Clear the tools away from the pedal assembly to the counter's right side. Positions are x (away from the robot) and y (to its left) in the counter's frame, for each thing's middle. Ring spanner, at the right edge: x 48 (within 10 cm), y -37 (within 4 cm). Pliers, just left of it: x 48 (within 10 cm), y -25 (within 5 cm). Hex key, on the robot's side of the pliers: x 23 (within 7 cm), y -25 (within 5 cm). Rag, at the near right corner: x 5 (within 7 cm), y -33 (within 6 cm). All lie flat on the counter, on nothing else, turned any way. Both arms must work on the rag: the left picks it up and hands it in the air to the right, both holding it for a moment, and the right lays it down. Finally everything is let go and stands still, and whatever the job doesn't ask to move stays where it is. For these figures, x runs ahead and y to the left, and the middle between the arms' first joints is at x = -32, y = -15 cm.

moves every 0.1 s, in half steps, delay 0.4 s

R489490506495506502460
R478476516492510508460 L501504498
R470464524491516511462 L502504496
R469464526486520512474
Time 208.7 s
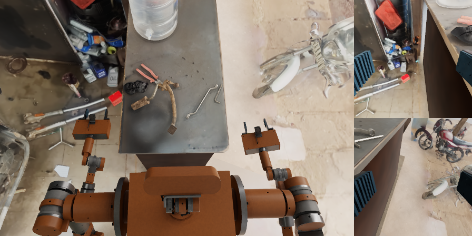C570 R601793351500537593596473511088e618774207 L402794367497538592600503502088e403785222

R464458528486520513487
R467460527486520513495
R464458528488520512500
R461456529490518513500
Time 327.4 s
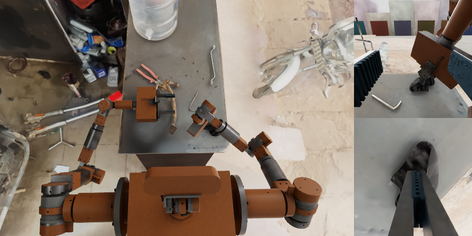C570 R540802353524593528561463570000e587770311 L501759361600499502502500400070e400780289

R504510502
R504510502
R502508501
R504508502
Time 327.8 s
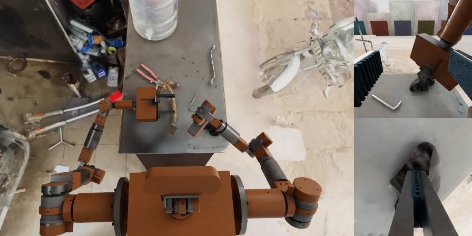C570 R541803354524593528561463570000e588770310 L501759361600499502502500400070e400780289

R503510503
R503510503
R504510502
R504510502
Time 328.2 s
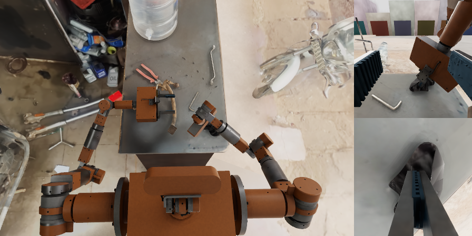C570 R541805354524593528561463570000e589771310 L501759361600499502502500400070e400780289

R504508502
R504508502
R503510503
R503510503
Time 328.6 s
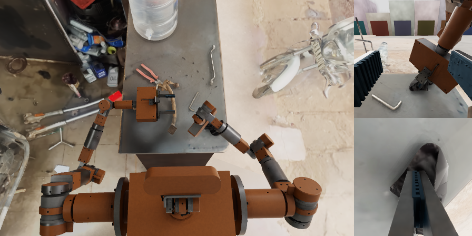C570 R542807355524593528561463570000e590771309 L501759361600499502502500400070e400780289

R500500500
R500500500
hold
hold
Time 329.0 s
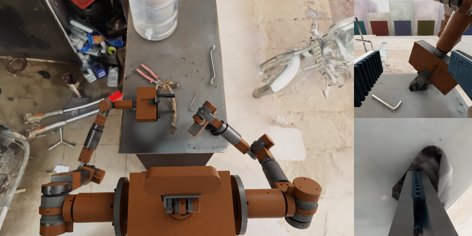C570 R542809355524593528561463570000e590772308 L501759361600499502502500400070e400780289

hold
hold
R500500500506500496500
R500500500510500491500
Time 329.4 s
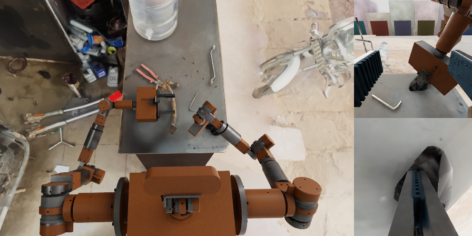C570 R542809355524593528561463570000e590772308 L501759361600499502502500400070e400780289

R499500497514500487500
R499500497518500484500
R496500498517500486500
R496500498514500488500
R498500499507500494500
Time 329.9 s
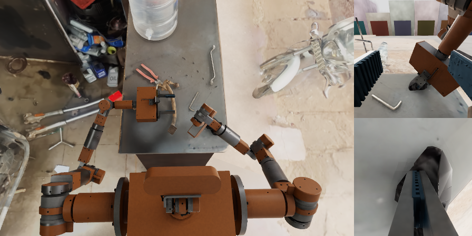C570 R543809356529590533559456567000e590772308 L501759361600499502502500400070e400780289

Re493506491
Re495506491
hold
hold
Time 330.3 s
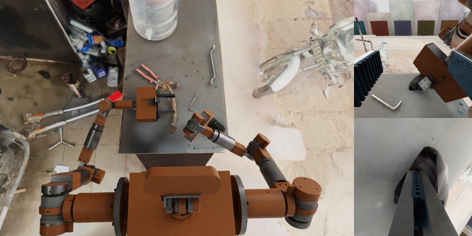C570 R543809356538582543554443562000e587772308 L501759361600499502502500400070e400780289

R503496503500500500540
R508492508500500500540
R509492508500500500540
R509492510500500500531
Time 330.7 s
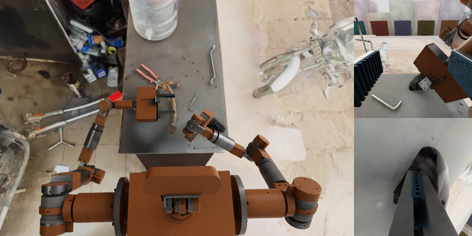C570 R543809356538582543554442561000e587773307 L501759361600499502502500400070e400780289

R507492509500500500519
R508492508500500500507e499504493
R503496503e496506489
hold
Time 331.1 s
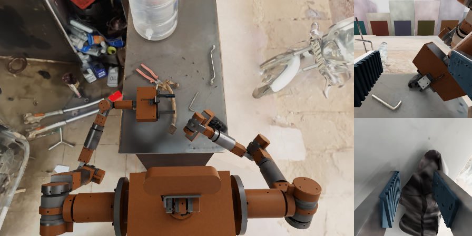C570 R544808356538582543554443561033e587773307 L501759361600499502502500400070e400780289

hold
hold
hold
hold
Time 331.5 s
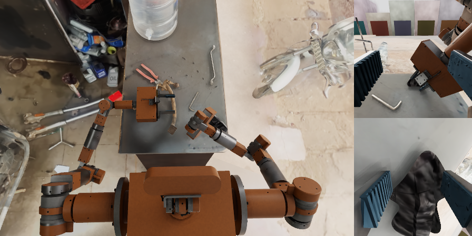C570 R545807358538582543555443561052e588773307 L501759361600499502502500400070e400780289

hold
hold
hold
R494478493
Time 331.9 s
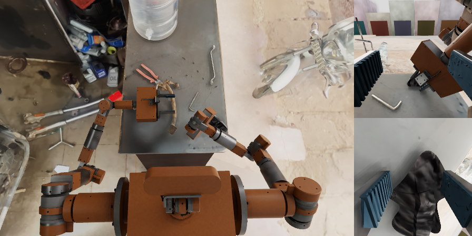C570 R545807358538582543554443561052e587773307 L501759361600499502502500400070e400780289

R487458484
R490462489489502510500
R497472497480504522500
R508480506479506524500
R516490509477506523500
R523494512477506523500
R526496516478508521500
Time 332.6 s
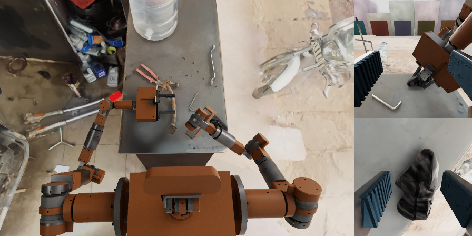C570 R543800355533587537558450565052e585771309 L501759361600499502502500400070e400780289

R525496517479508519500
R522496514481504518500
R519498511487504514500
R516498509492504509500
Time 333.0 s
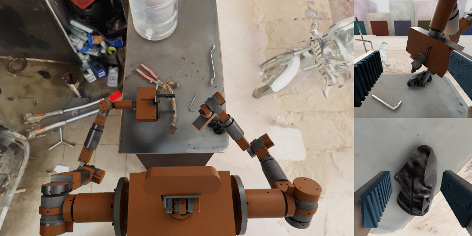C570 R546798357518596520567473569052e589770311 L501759361600499502502500400070e400780289

R512498507492502508500
R510498507493502506500
R508498506496502505500
R508498506496502505500
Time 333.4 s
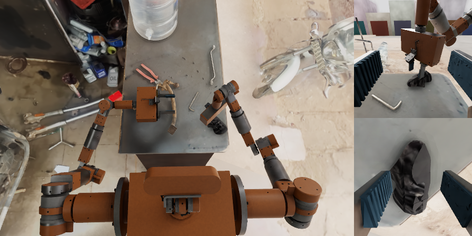C570 R550797359507600507572490569052e593769312 L501759361600499502502500400070e400780289

R508500506494502504500
R508498506496500505500
R504498502
hold
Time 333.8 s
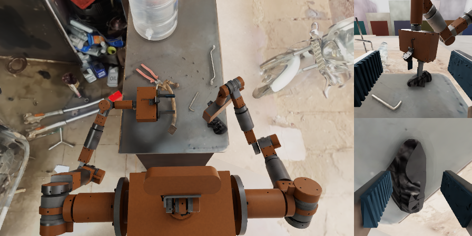C570 R552797361502600502573497568052e594768313 L501759361600499502502500400070e400780289

hold
hold
R494502493508502491492
R486504487514502482492
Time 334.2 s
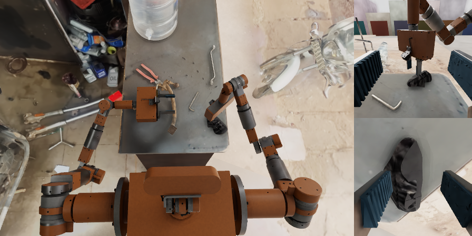C570 R554797362500600500573500568052e595768313 L501759361600499502502500400070e400780289

R483504484518500479485
R485502485520500478485
R484502487520500478485
R484502487521500476485
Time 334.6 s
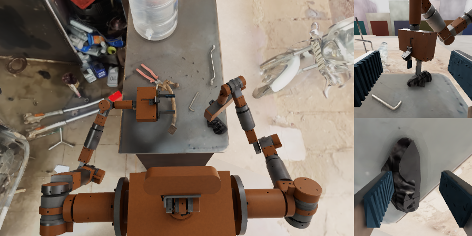C570 R553797361505600504574493567047e595768313 L501759361600499502502500400070e400780289

R484504487521500476485
R485504489520500478486
R489508491520500478488
R491512492521500476491
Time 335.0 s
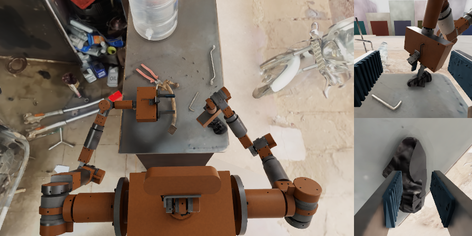C570 R550798358522596519571471564027e590770311 L501759361600499502502500400070e400780289

R496514494511500485494
R499514497
R502512501503500499500
R502510501
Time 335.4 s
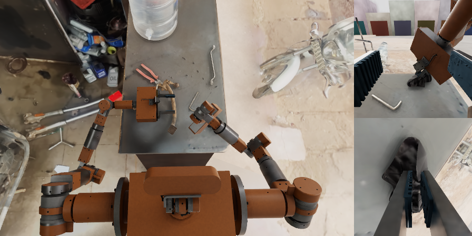C570 R548799356539586534565449556005e586770310 L501759361600499502502500400070e400780289

R500510500
R500510500501502498500
R502510501
R500504500
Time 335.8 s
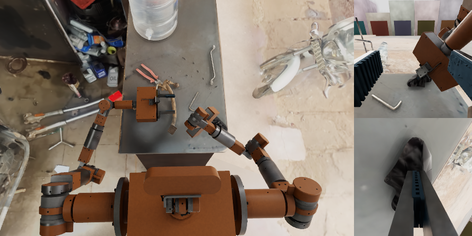C570 R547801356542583537562444555000e585771309 L501759361600499502502500400070e400780289

hold
hold
hold
R502506501
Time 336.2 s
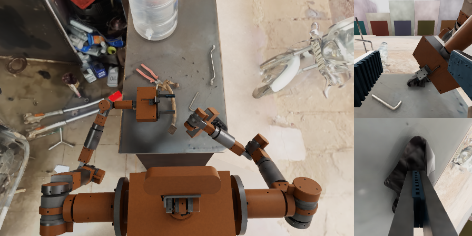C570 R548803356543582537562443554000e585772308 L501759361600499502502500400070e400780289

R502510501
R502510501
R502508501
R502510501
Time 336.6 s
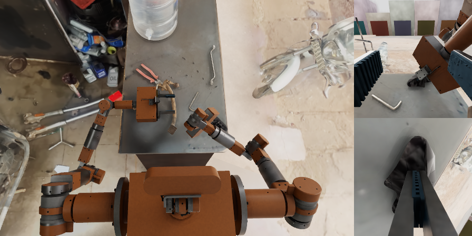C570 R548804356543582537562443554000e585772308 L501759361600499502502500400070e400780289

R504510502
R504508502
R502510501
R500510500
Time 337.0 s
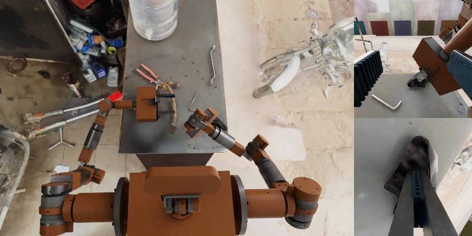C570 R548805356543582537562443554000e586773307 L501759361600499502502500400070e400780289

R500506500
R500508500
R500510500
R503506499
